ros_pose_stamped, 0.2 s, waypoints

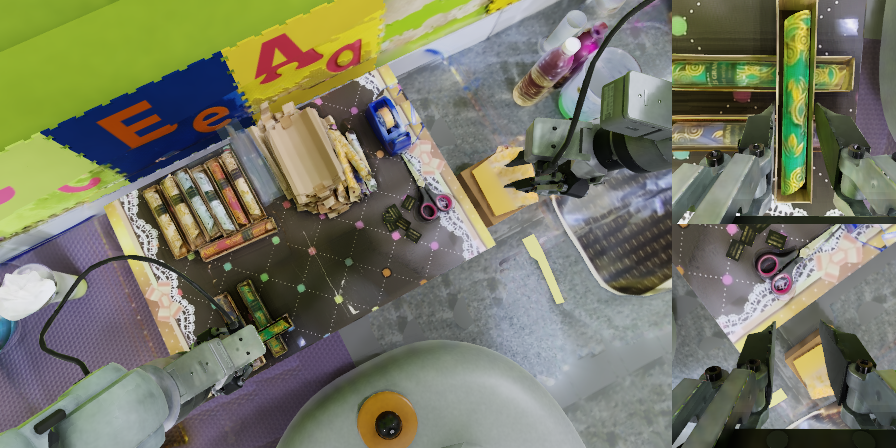R 362 -306 172, 21 27 -94, 83 -56 2, 28. L 317 137 35, 2 -30 -95, -100 -6 0, 24. Camera 321 -17 753, 15 -7 -99, -45 -90 0
right_pose: {position: {x: 0.3619, y: -0.3062, z: 0.1722}, orientation: {x: -0.870, y: -0.461, z: -0.157, w: 0.073}}
right_gripper: {position: 0.0276}
left_pose: {position: {x: 0.3168, y: 0.1373, z: 0.0353}, orientation: {x: 0.721, y: -0.676, z: 0.112, w: 0.106}}
left_gripper: {position: 0.0244}

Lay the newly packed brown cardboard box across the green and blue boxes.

right_pose: {position: {x: 0.3621, y: -0.3061, z: 0.1724}, orientation: {x: -0.870, y: -0.461, z: -0.157, w: 0.074}}
right_gripper: {position: 0.0278}
left_pose: {position: {x: 0.3179, y: 0.1375, z: 0.0362}, orientation: {x: 0.722, y: -0.675, z: 0.111, w: 0.105}}
left_gripper: {position: 0.0380}
